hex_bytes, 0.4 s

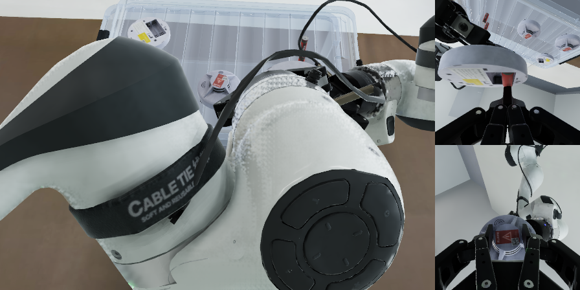R 93 457 316, -76 -43 -49, 58 -11 -80, 45. L 55 405 322, 1 63 77, -94 26 -20, 0. Camera 910, -1 87 50, 100 1 0

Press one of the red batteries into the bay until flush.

8087FC7FD800800800F0E801801805800800800FF4
